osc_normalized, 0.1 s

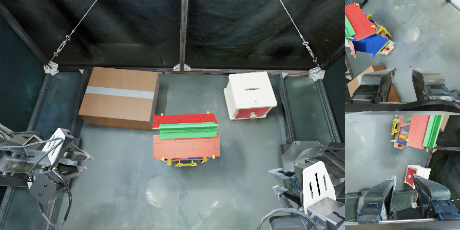R -85 -205 318, 46 34 -82, 78 29 56, 30. L -45 247 240, 8 -56 -82, -75 51 -42, 22. Camera -154 8 792, 42 3 -91, 3 -100 -1

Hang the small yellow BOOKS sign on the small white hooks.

[0.047, -0.046, -0.077, 0.034, 0.069, 0.106, 0.01, 0.000, 0.000, 0.000, 0.000, 0.000, 0.000, 0.21]
